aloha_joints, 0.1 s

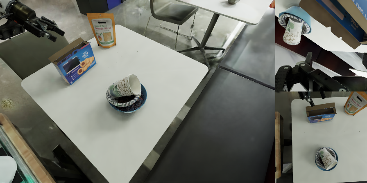R joints 56 10 -14 -125 -54 109 107, 492 191 226, 40 -69 -61, 66 67 -33, 89. Camera 303 -394 568, 43 36 -83, 63 -77 -1
[0.977, 0.175, -0.252, -2.180, -0.945, 1.910, 1.875, 1.00]

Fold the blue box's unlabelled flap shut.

[0.917, 0.084, -0.257, -2.229, -0.828, 2.063, 1.592, 1.00]
